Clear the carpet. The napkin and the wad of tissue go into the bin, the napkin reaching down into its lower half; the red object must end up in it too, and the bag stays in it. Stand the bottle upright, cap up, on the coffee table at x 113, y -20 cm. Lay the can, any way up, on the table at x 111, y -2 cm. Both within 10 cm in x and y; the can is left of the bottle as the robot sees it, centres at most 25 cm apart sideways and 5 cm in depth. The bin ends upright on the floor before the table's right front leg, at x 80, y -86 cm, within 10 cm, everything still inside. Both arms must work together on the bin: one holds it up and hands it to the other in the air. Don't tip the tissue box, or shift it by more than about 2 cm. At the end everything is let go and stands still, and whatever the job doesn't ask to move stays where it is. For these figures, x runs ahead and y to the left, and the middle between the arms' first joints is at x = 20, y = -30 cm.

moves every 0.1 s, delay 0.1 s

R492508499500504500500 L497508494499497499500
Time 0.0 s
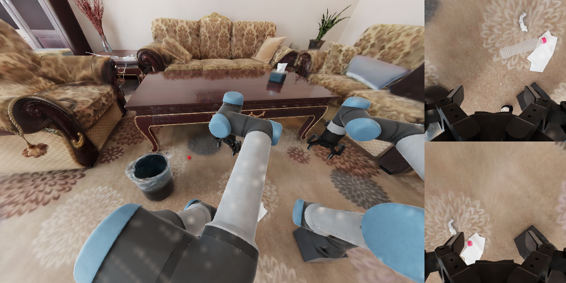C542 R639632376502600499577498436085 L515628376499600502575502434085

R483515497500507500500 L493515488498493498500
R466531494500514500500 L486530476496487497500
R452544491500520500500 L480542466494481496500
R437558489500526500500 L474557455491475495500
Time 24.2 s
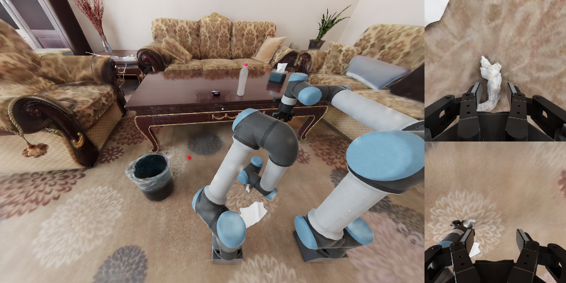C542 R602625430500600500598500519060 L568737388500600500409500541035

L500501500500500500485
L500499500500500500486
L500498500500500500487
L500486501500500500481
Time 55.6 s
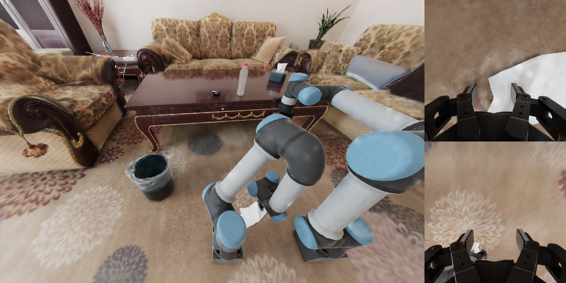C542 R602625430500600500598500519060 L590737346507597478404500472043

L499499500500500500476
L499499500500500500477
L499498500500500500479
L498498500500500500480
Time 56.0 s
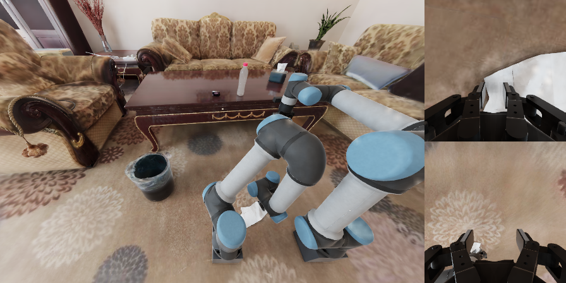C542 R602625430500600500598500519060 L590737346507597478404501472021

L497497499500500501484
L497497499500500501485
L497492499500500501491
L497487500500500501491
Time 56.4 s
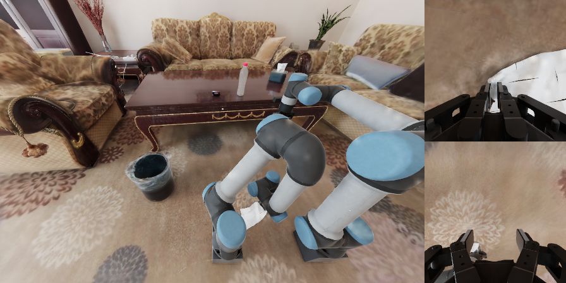C542 R602625430500600500598500519060 L590736346507597478404501472009

L495474499500500500491
L494462499
L490446498
L487434498
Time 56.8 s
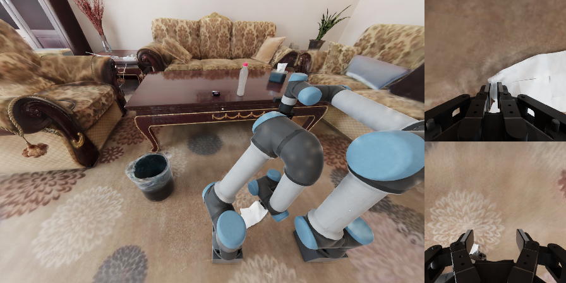C542 R602625430500600500598500519060 L590731346507597478404501472009

L483424497
L480418496
L477415496
L476414495
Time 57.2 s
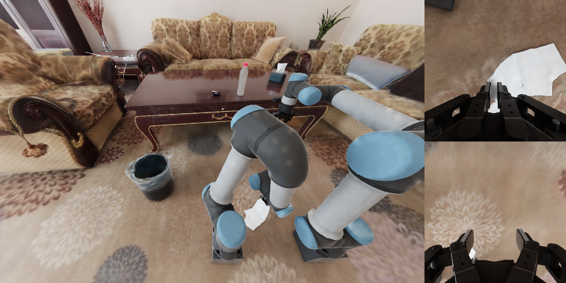C542 R602625430500600500598500519060 L587711345507597479404501472009

L476415495
L477416495
L479424496
L481431497
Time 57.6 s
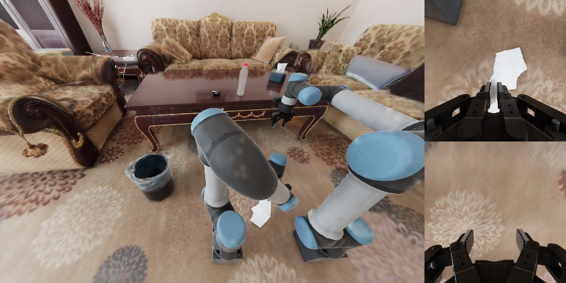C542 R602625430500600500598500519060 L582693344507597478404501472009

L485447498
L488460498
L492474499
L494485500
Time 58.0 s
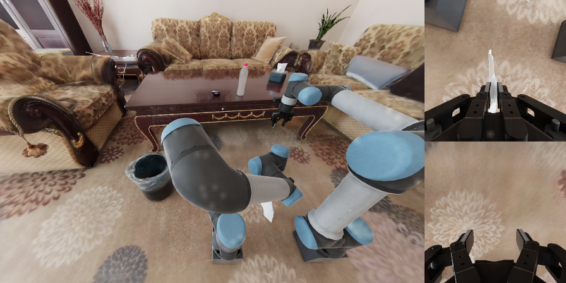C542 R602625430500600500598500519060 L579680343507597478404501472009

L496492500
L497496501
L498497501
L498498501
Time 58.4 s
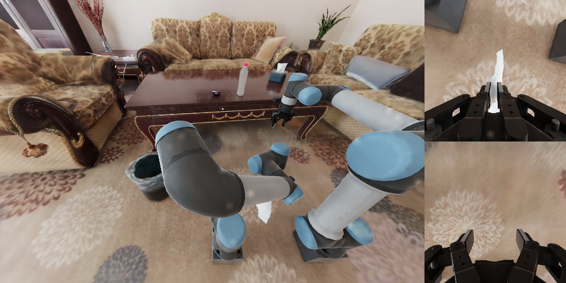C542 R602625430500600500598500519060 L578677343507597478404501472009

L499499501
hold
hold
hold
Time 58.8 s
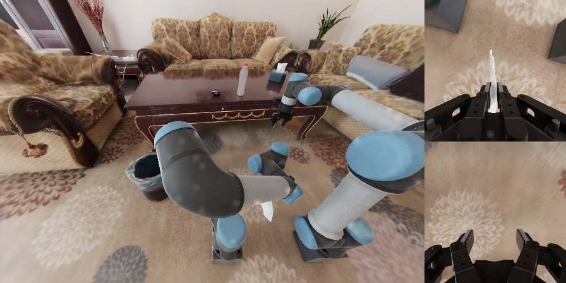C542 R602625430500600500598500519060 L578677343507597478404501472009

hold
hold
hold
hold
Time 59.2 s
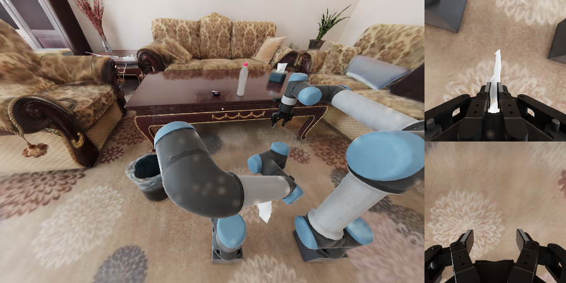C542 R602625430500600500598500519060 L578677343507597478404501472009

L498499500
L495497500
L488493502500502500491
L481490503501503500491
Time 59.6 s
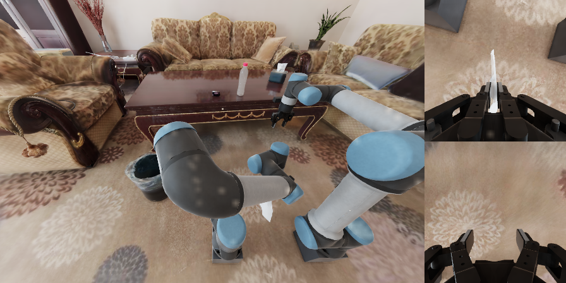C542 R602625430500600500598500519060 L577676343507597478404501472009

L469484506501505500491
L460479508502507500491
L446471511502509499491
L435465513502511499491
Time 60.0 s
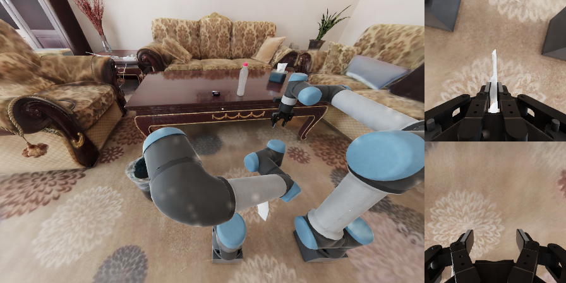C542 R602625430500600500598500519060 L571673345506598479403501476009

L423458515503513499491
L414454516503514499491
L407450517503515499491
L402447518503516499491
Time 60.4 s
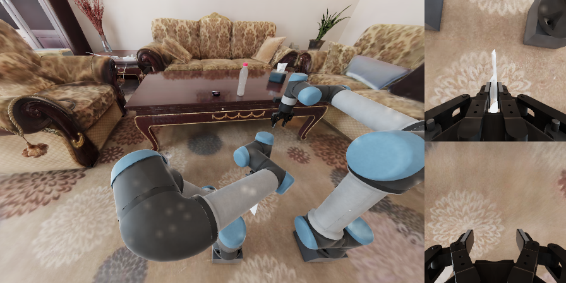C542 R602625430500600500598500519060 L554664349505598481401502486009

L399446518503517499491
L397445518503517499491
L396445518503517499491
L396444518503517499491
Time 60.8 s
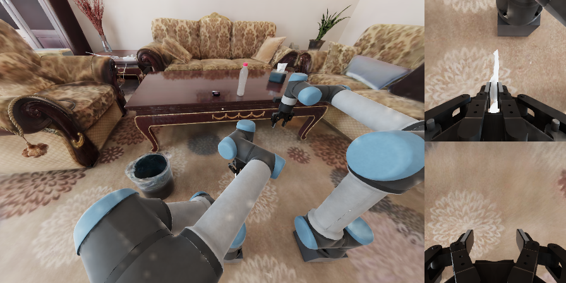C542 R602625430500600500598500519060 L530651354503598483400503499009

L396444518503517499491
L396444518503517499491
L396446518503517499491
L395447518503517499491
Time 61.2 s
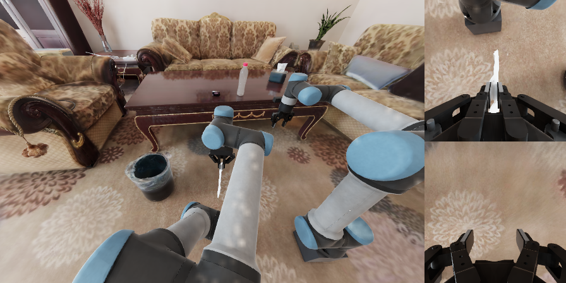C542 R602625430500600500598500519060 L505637359502599485401504514009

L394449518502518500491
L393451518502518500491
L392454519502518500491
L391457519502518500491
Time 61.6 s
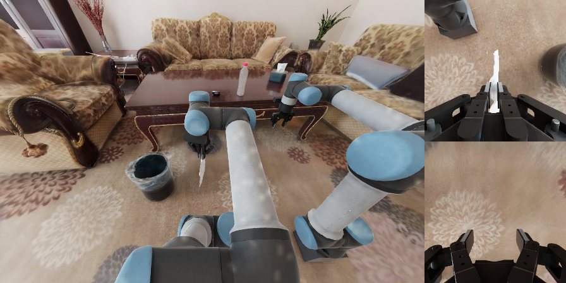C542 R602625430500600500598500519060 L480625364501599488404504528009

L390461520502518500491
L388465520502518500491
L387470520502519500491
L386475520502519500491
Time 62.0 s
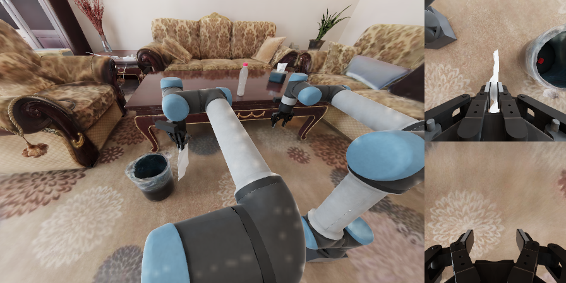C542 R602625430500600500598500519060 L454615370499599489410504542009

L387480520503519500491
L388484521503519500491
L394488520502518500491
L400492519502517501491
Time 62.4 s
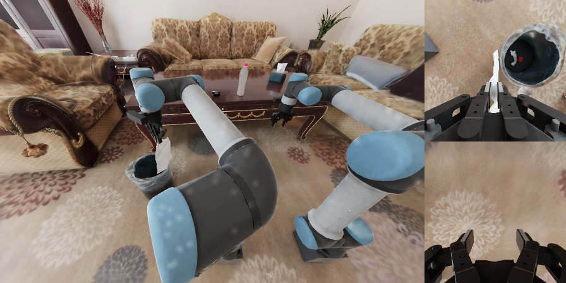C542 R602625430500600500598500519060 L428609375498600492417503556009

L412495516502514501491
L422497514501513501491
L437499511501510501491
L450500509501508500491
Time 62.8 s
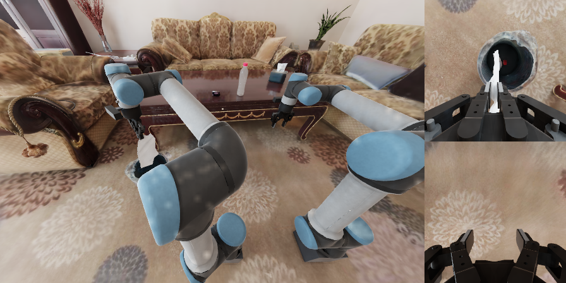C542 R602625430500600500598500519060 L406607380496600494425501566009

L464501507501506500491
L475501505501504500491
L484501503
L491501502
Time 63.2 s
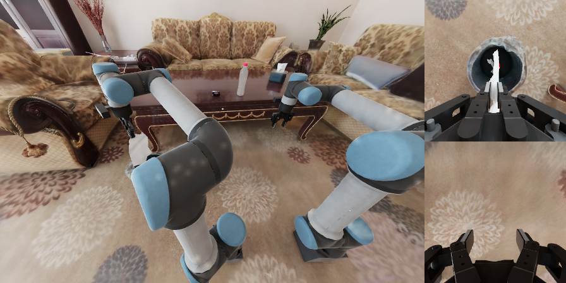C542 R602625430500600500598500519060 L396607381496600495429501571009

L495501502
L497501501
hold
hold
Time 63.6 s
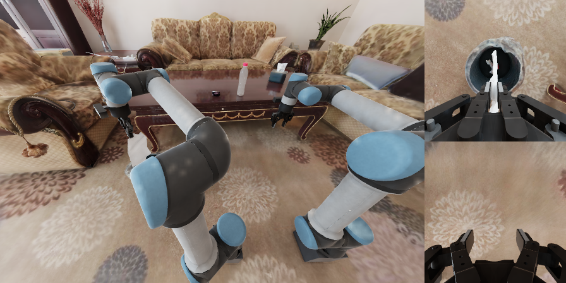C542 R602625430500600500598500519060 L394608382495600495430500571009

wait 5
L501510500
L501521500
L501542500
L501559499
L501575498
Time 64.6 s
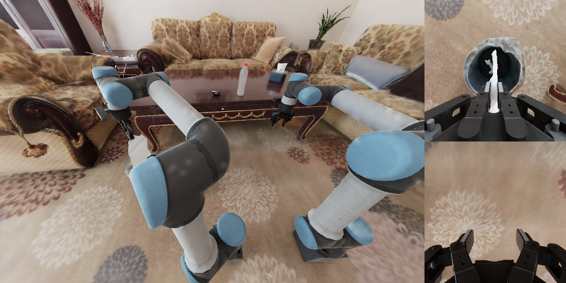C542 R602625430500600500598500519060 L394612382496600495430500571009

L502587498
L502594497
L502598497
L502600497
